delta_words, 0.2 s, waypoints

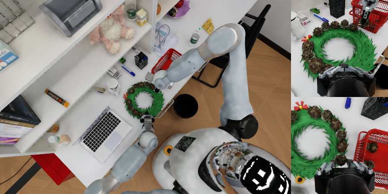R 85 1124 371, -1 99 16, 44 -14 89, 33. L 10 1189 226, -3 73 68, 100 0 4, 0. Camera 1227, 0 96 27, 100 0 0

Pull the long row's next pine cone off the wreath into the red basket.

R right 1 up 47 away 8 tipnear 1 ccw 10 tipleft 1 close 15 L right 3 down 1 near 3 tipnear 1
